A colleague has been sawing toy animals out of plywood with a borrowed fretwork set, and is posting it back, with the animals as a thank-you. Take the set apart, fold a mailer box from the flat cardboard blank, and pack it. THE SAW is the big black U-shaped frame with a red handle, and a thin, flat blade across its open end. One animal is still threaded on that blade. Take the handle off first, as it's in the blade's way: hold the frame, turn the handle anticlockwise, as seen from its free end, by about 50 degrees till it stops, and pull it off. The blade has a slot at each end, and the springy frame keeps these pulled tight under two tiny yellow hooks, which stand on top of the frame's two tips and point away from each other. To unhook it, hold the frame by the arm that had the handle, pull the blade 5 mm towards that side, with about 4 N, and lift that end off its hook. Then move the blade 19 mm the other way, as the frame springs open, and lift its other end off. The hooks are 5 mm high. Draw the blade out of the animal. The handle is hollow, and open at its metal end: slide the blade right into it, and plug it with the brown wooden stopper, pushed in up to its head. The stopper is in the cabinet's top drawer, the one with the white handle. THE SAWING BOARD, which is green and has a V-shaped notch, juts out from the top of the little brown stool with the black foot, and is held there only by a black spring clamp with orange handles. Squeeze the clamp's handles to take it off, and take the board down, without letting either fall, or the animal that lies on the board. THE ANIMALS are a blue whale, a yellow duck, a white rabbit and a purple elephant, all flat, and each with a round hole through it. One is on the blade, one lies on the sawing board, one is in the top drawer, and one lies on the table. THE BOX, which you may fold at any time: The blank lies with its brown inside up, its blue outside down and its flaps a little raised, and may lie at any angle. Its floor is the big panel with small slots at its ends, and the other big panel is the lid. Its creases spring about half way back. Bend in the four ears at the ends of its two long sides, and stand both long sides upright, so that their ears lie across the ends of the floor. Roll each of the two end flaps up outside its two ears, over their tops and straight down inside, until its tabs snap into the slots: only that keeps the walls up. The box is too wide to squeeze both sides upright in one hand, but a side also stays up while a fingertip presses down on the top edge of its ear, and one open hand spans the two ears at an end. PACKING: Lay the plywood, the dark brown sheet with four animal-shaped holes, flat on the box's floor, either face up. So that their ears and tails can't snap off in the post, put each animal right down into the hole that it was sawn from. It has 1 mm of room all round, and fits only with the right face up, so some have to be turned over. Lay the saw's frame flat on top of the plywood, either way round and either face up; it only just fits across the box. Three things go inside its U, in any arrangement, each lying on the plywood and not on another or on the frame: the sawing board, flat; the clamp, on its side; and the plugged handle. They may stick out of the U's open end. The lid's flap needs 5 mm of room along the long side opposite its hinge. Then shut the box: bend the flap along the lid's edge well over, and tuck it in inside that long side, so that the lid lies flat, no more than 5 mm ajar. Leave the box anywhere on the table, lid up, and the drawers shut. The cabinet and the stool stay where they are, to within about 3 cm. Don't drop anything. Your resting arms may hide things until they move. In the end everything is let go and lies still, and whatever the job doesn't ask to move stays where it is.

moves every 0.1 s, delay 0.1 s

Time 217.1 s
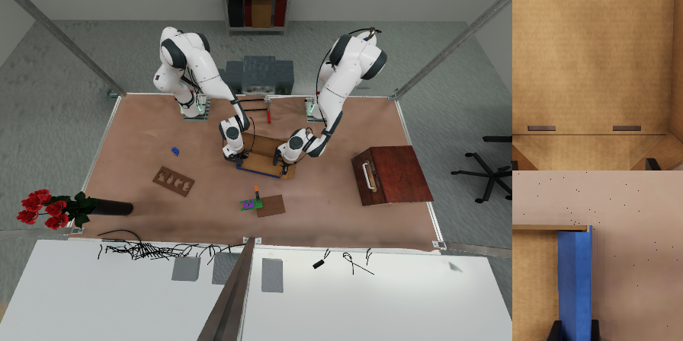C572 R467765356500600501403500524024e418623433 L546758336497600501523500597088e603617408

R500499498 L498507510504501502500
L498507510504502502500
L498507510504502502500
L498507510504502502500
R498500501500500500477 L498507510504502502500
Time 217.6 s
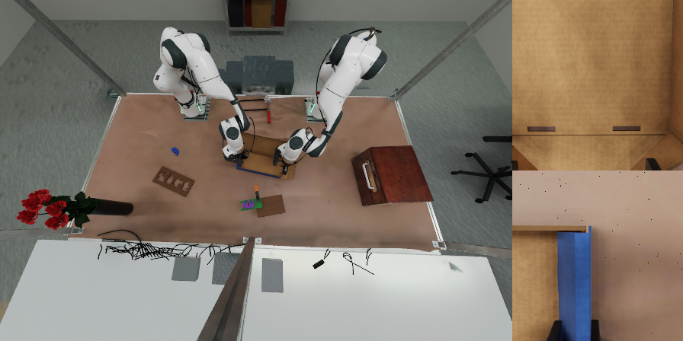C572 R467765355500600501403500524024e418624433 L546758336497600501522500597088e603617408

R495500501500500500477 L498507510504502502500
R494501502500500500478 L498507510504502502500
R494501504500500499490 L497507510504501502500
R495501505500500499491 L497507510504501502500
